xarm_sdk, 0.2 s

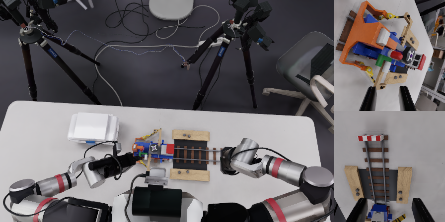R 262 -278 195, 8 11 -99, -100 3 -7, 61. L 258 139 141, 35 -63 -69, 33 -61 72, 30. Camera 46 -34 1358, 37 2 -93, 5 -100 -1
right.set_servo_cartesian([261.7, -277.5, 195.2, -175.8, 6.5, -91.5])
right.set_gripper_position(597)
left.set_servo_cartesian([257.9, 138.8, 141.3, 133.8, -0.4, 28.9])
left.set_gripper_position(290)

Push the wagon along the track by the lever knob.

right.set_servo_cartesian([261.8, -277.5, 195.2, -175.8, 6.6, -91.4])
right.set_gripper_position(609)
left.set_servo_cartesian([251.2, 147.7, 129.4, 128.6, -7.6, 22.5])
left.set_gripper_position(275)
